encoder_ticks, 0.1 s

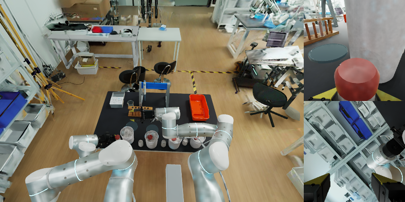R joints -57 40 -47 121 14 84 89, 632 240 274, -9 100 0, -65 -6 -75, 60. L joints 83 111 48 106 27 46 35, 553 372 24, 38 -78 -50, -90 -44 0, 41. Camera -98 51 1269, 67 2 -75, 4 -100 0
1401,2499,1519,3426,2206,3002,3060,60,2992,3310,2592,3259,2360,2568,2446,41

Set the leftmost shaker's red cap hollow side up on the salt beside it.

1430,2491,1508,3418,2272,2994,3130,60,3021,3319,2591,3277,2342,2561,2441,25
